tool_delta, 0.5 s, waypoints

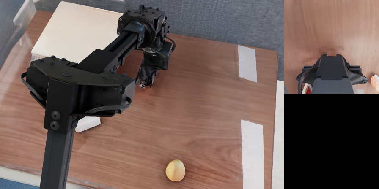R 15 590 415, -1 100 -3, -31 -4 -95, 21. Camera 612, 0 85 53, 100 0 0

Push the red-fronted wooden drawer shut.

R495498492502500498499
